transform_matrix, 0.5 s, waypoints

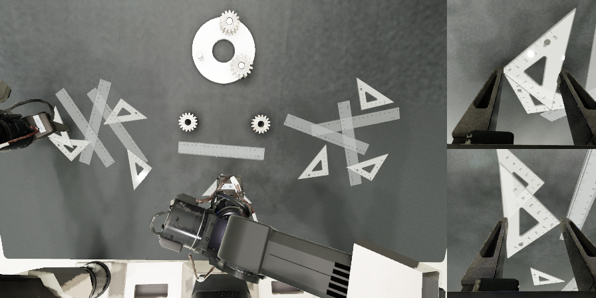R 208 -9 77, 3 4 -100, 100 -2 3, 54. L 333 401 17, -2 0 -100, 37 -93 0, 53. Camera 380 -3 563, -16 1 -99, 1 -100 -1
right matrix: 0.018 0.999 0.028 0.208 0.999 -0.019 0.039 -0.009 0.039 0.027 -0.999 0.077; gripper: 0.054
left matrix: 0.928 0.372 -0.019 0.333 0.372 -0.928 -0.003 0.401 -0.019 -0.005 -1.000 0.017; gripper: 0.053

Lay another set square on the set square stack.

right matrix: -0.081 0.996 0.025 0.202 0.996 0.080 0.035 0.002 0.033 0.028 -0.999 0.061; gripper: 0.041
left matrix: 0.929 0.370 0.005 0.337 0.370 -0.929 0.004 0.403 0.006 -0.002 -1.000 0.074; gripper: 0.041
